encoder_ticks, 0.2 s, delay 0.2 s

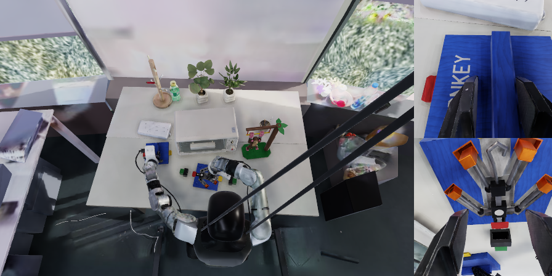R joints -116 -15 103 26 -84 -51 -21, 292 66 62, 7 26 -96, -97 25 0, 50. L joints -45 49 4 50 -27 30 -20, 406 362 28, 80 11 -59, 14 -99 0, 28. Camera -84 47 1137, 47 3 -88, 5 -100 -1
727,1877,3226,2349,1089,1463,1808,50,1534,2601,2093,2621,1744,2393,1817,28

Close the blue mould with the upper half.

751,1825,3167,2359,1336,1373,2022,50,1524,2595,2083,2628,1751,2387,1813,0
